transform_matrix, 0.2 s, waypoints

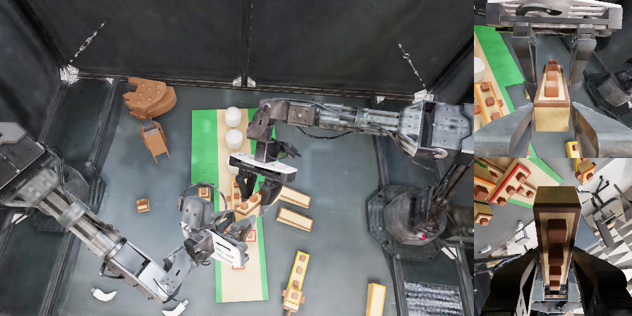R -50 -48 193, -75 3 -66, -43 -79 45, 31. L -74 -27 210, 71 -59 -39, -40 -79 46, 33. Camera -260 -17 867, 44 2 -90, 8 -100 1
right matrix: 0.508 -0.427 -0.748 -0.050 -0.617 -0.787 0.031 -0.048 -0.602 0.446 -0.663 0.193; gripper: 0.031
left matrix: 0.579 -0.403 0.709 -0.074 0.171 -0.790 -0.589 -0.027 0.797 0.462 -0.388 0.210; gripper: 0.033

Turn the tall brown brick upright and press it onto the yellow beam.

right matrix: 0.505 -0.434 -0.746 -0.049 -0.619 -0.785 0.037 -0.048 -0.601 0.443 -0.665 0.193; gripper: 0.000
left matrix: 0.585 -0.402 0.705 -0.074 0.174 -0.786 -0.593 -0.027 0.792 0.469 -0.390 0.210; gripper: 0.050
